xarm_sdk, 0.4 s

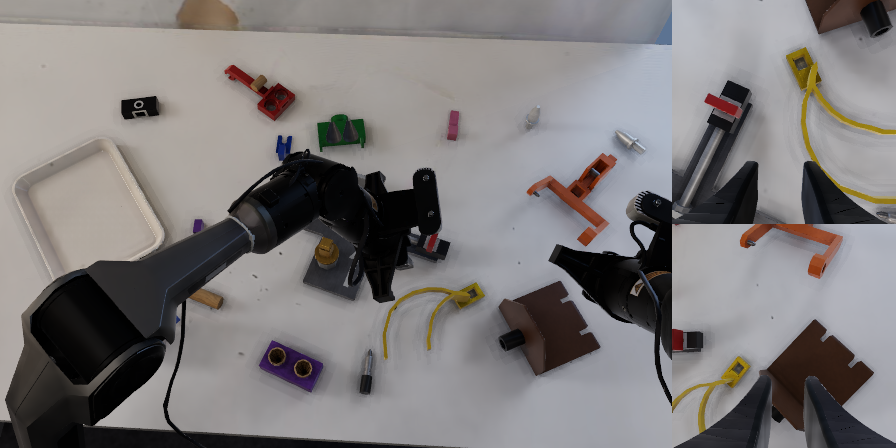R 256 -287 219, 49 0 -87, -35 -92 -20, 17. L 312 -69 130, 6 -45 -89, -100 -9 -2, 24. Camera -1 -14 873, 43 4 -90, 6 -100 -2
right.set_servo_cartesian([256.1, -287.4, 218.7, -167.2, -26.6, -26.4])
right.set_gripper_position(145)
left.set_servo_cartesian([311.8, -69.2, 130.2, -179.0, -27.1, -85.2])
left.set_gripper_position(206)

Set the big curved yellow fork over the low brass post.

right.set_servo_cartesian([241.3, -301.8, 234.4, -172.5, -32.2, -17.4])
right.set_gripper_position(138)
left.set_servo_cartesian([301.9, -114.2, 109.4, -179.9, -29.7, -87.3])
left.set_gripper_position(203)
